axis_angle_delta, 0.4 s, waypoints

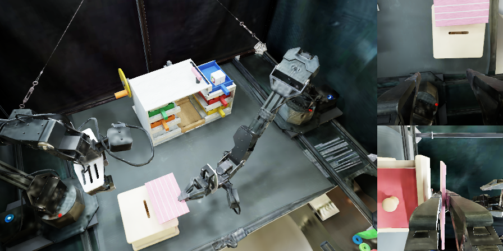R -177 123 142, -22 98 -2, -1 1 100, 3. L -92 284 276, 0 -26 -97, -100 5 -1, 67. Camera -447 227 889, 54 -25 -80, -43 -90 0

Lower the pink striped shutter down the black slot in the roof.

right position: 7.2 0.6 6.6; rotation: 0.25 0.31 -0.92 24.0; gripper: 0.0
left position: 0.0 0.0 0.0; gripper: 6.8
